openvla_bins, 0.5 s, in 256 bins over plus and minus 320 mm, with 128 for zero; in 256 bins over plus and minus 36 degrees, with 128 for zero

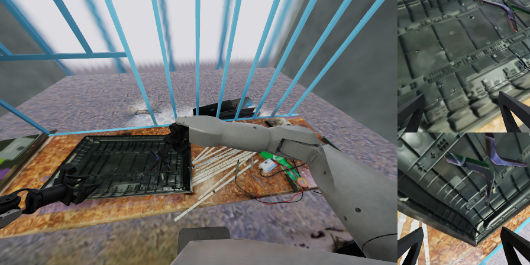R -124 90 610, -25 52 82, -75 -63 18, 89. L -492 227 502, 24 6 97, 93 28 -25, 88. Base. Head 0 49. Camera 695, 1 -66 -75

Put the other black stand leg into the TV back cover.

done
